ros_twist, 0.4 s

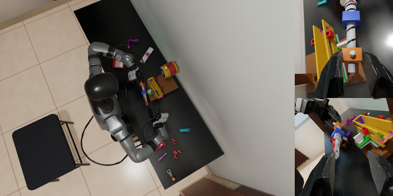R 231 -105 144, 17 98 -12, 81 -21 -54, 44. L 235 69 145, 12 -78 -61, -88 20 -43, 26. Camera 87 -322 1257, 12 25 -96, 90 -44 0

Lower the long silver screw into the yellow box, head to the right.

right_twist: {linear: {x: 0.035, y: -0.008, z: 0.010}, angular: {x: -0.14, y: -0.24, z: 0.14}}
right_gripper: {position: 0.045}
left_twist: {linear: {x: 0.034, y: -0.008, z: 0.046}, angular: {x: -0.02, y: 0.23, z: 0.13}}
left_gripper: {position: 0.000}
